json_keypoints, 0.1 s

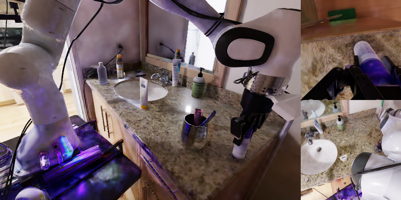R 373 -538 74, 0 1 -100, -94 35 0, 43. Camera -87 -572 387, 66 61 -44, 68 -73 1
{"arm": {"points": [373.7, -539.4, 193.8, 403.1, -549.5, 73.6, 343.8, -527.1, 73.9]}}

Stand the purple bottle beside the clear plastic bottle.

{"arm": {"points": [394.3, -531.3, 229.1, 404.4, -534.8, 109.0, 382.7, -526.6, 109.2]}}
